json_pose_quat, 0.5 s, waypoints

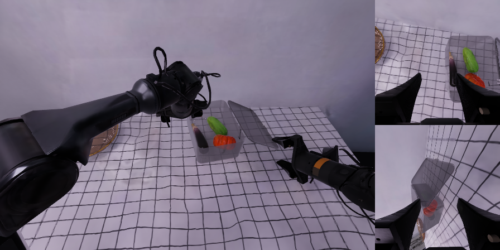R 320 -265 94, 78 29 -56, -49 -28 -83, 77. L 402 48 174, 47 8 -88, 19 -98 1, 69. Camera 7 17 549, 69 2 -72, 0 -100 -2
{"right": {"position": [0.320, -0.265, 0.094], "rotation": [0.375, -0.747, 0.469, -0.285], "gripper": 0.077}, "left": {"position": [0.402, 0.048, 0.174], "rotation": [0.018, -0.965, -0.092, -0.246], "gripper": 0.069}}

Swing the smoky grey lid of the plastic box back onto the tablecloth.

{"done": true}
